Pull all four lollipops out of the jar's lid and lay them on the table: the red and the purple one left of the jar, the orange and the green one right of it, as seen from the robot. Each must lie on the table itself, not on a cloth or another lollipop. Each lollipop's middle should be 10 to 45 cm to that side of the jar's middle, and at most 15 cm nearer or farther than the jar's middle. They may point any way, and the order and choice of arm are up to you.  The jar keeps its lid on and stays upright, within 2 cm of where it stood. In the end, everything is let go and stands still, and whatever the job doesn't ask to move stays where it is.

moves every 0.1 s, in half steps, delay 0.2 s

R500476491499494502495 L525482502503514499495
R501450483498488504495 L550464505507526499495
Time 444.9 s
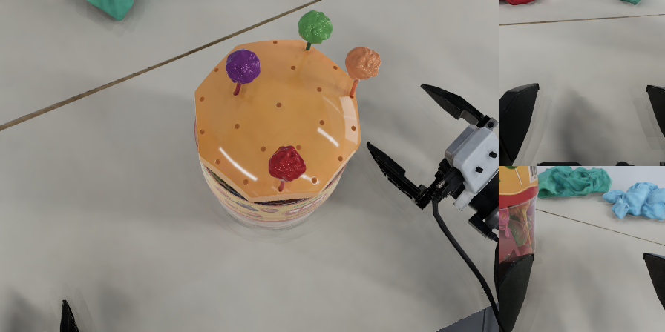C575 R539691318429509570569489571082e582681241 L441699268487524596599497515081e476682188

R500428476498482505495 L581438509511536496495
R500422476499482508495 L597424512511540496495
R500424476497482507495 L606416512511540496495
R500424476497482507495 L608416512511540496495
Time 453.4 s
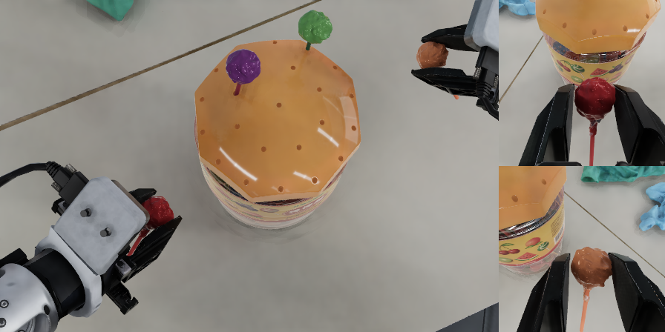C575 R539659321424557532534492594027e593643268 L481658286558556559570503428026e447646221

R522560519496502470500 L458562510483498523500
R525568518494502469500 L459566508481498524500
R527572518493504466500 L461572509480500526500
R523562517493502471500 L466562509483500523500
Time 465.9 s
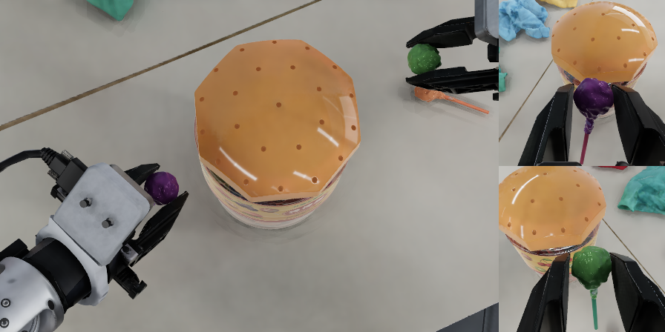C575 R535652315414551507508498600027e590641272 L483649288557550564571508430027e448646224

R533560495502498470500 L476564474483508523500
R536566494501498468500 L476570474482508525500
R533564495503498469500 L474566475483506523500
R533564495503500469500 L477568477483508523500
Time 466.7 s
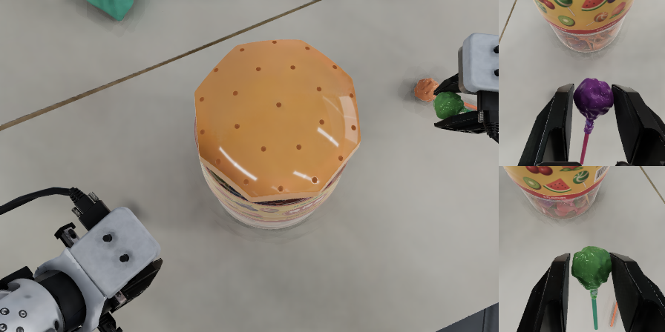C575 R546674313436577506505496600027e593642268 L476673278546577545562509422027e446645217

R528568497501500468500 L478572481482506525500
R526570496500500470500 L481574483482508525500
R525576498501500468500 L482580486482508527500
R522568499500498470500 L485572489485508524500
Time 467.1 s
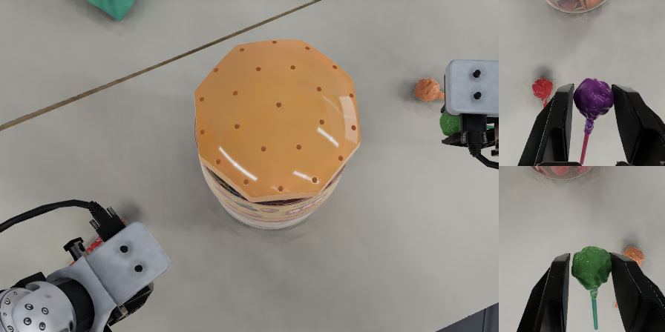C575 R550683312449586506504496600027e593643269 L473683275538585536558509419027e447646217

R521572498502498466500 L484572491482508527500
R520578500502500461500 L483576495480508531500
R516562498501500468500 L485560495484504526500
R514546502501500472500 L485546495486502522500
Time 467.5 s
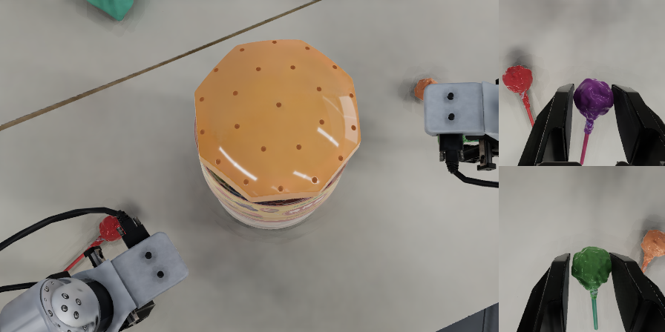C575 R552695311464593505503496600027e591646270 L473696273528593524551507414027e448648221

R514536504502500475500 L487534499489502519500
R507526503502500481514 L492524503492502514514
R512514503503500488512 L489514500497500507512
R509504504502500495507 L490502502500500504507
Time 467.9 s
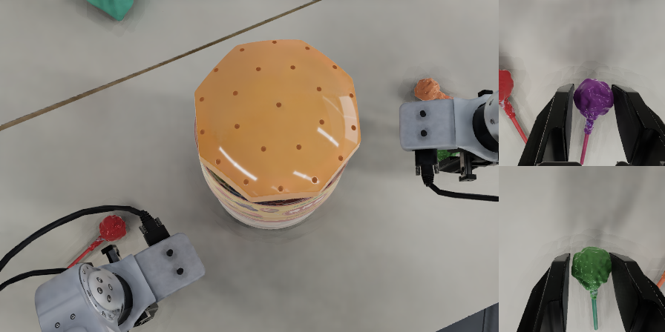C575 R553704311479598505501495600031e588649273 L472704272516598514547505412031e450651226

R505502504 L494500504
R505502504 L495500502
R505502504 L496498505
R506476501502498501509 L494474499503500497509
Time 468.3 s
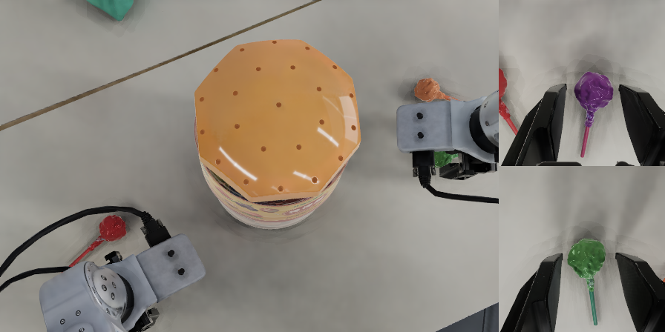C575 R554704311481598505502495600038e588649273 L471705272515598513547505412038e450650226

R510452498501500507509 L491450496505500493509
R508416497502498521505 L493414495513502481506
R501398494500496535500 L504396495515504470500
R493424495499496528500 L510424498513504475500
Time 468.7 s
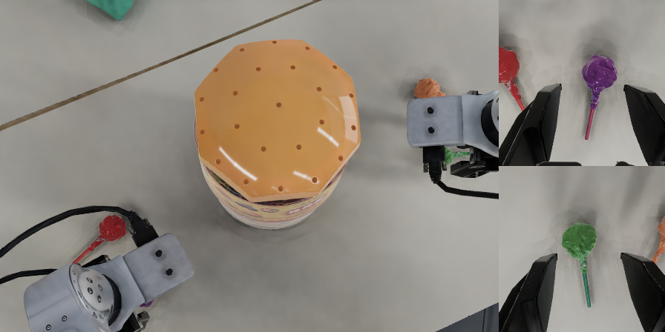C575 R557698312479598507502493600047e590646271 L468698271517597516548506413047e448647224

R488458497501496518500 L515462500507504484500
R490488498499500508500 L513492499501504492500
R496494500 L505498498
R498496499
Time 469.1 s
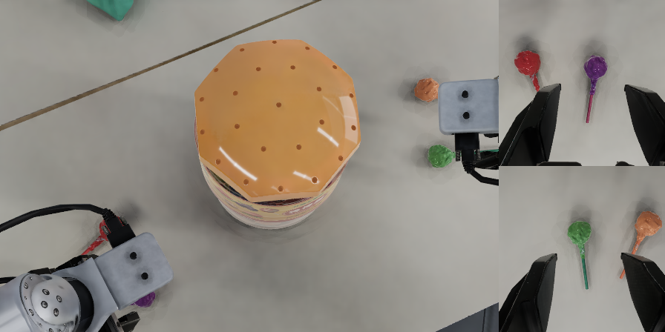C575 R556689311468594506501494600047e593642269 L469689271527594521548506412047e447643219

hold
hold
hold
hold
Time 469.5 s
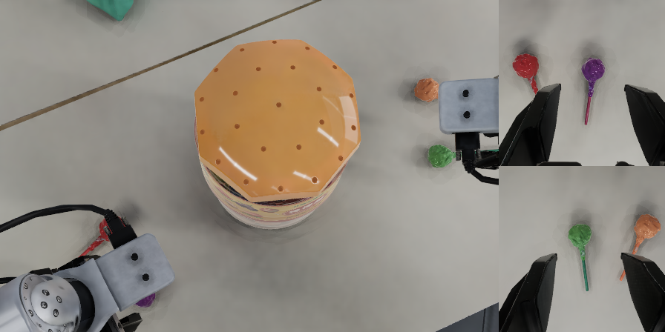C575 R556688311467594506501494600047e593642269 L469689271528594521547506412047e447644219

hold
hold
hold
hold
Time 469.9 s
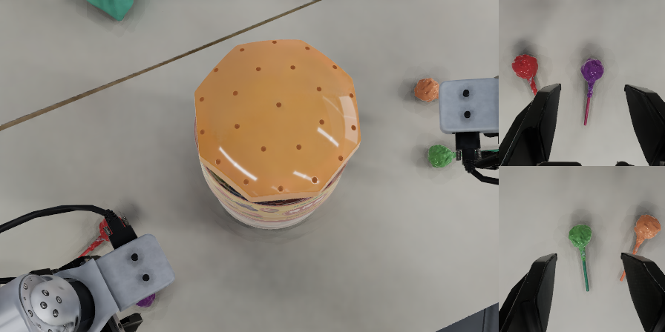C575 R556688311467594506501494600047e593642269 L469689271528594521547505412047e447644219

hold
hold
hold
hold
